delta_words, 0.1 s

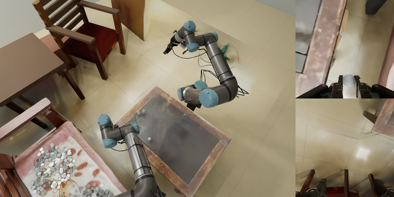R 153 946 1012, -43 88 22, -43 1 -90, 88. L -254 1192 357, 3 100 -2, -47 -1 -88, 23. Camera 1373, 0 87 50, 100 0 0

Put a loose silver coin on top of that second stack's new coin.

L right 72 down 1 away 99 tipaway 1 ccw 4 tipleft 1 close 23
